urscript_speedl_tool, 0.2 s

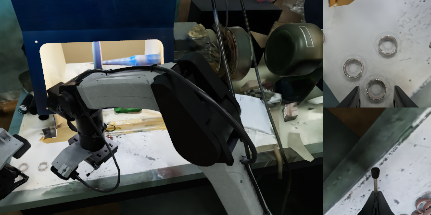R -132 523 332, -2 100 -5, -83 1 55, 2. L -319 533 300, 21 83 52, 90 5 -43, 35. Camera 564, 5 68 73, 100 -7 0

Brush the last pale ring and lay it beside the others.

speedl(in_tool([-0.002, -0.002, 0.061, 0.02, -0.06, -0.01]), a=5) # right
rq_move(255) # right
speedl(in_tool([0.001, 0.001, 0.001, 0.00, 0.00, 0.00]), a=5) # left
rq_move(163) # left
